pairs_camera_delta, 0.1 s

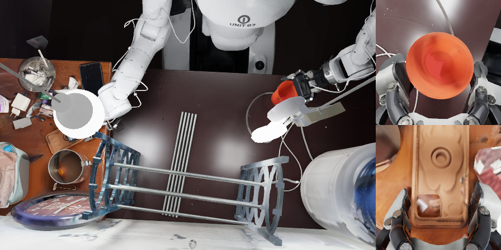R -390 16 1333, -65 40 65, -49 -87 4, 87. L 355 -114 1302, -70 34 62, -33 -93 13, 87. Camera 1333, 0 -15 -99

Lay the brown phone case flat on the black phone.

R: position x=+7 y=-1 z=-19 rotation rx=+0.2 ry=-0.2 rz=-0.1 grip=-28 | L: position x=-71 y=-8 z=-1 rotation rx=-0.4 ry=+1.2 rz=+7.5 grip=-4
